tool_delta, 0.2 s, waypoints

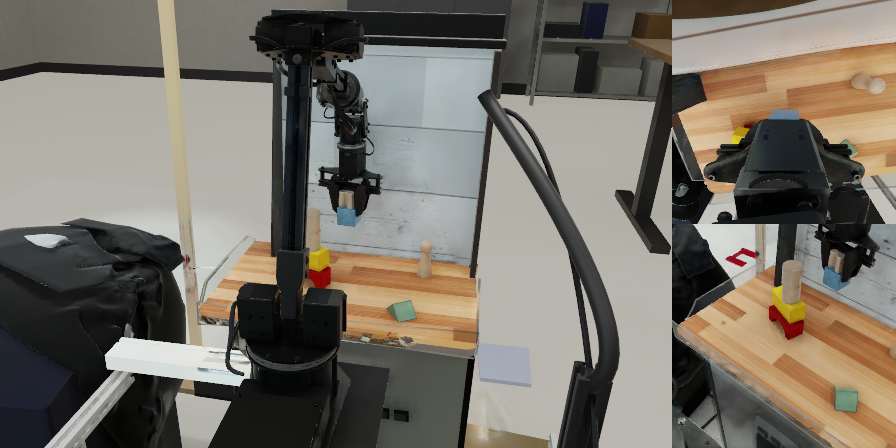R 24 333 851, 0 100 4, 93 1 -36, 30. Camera 451, 0 39 92, 100 -1 0

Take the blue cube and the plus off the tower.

R496514553500498489470
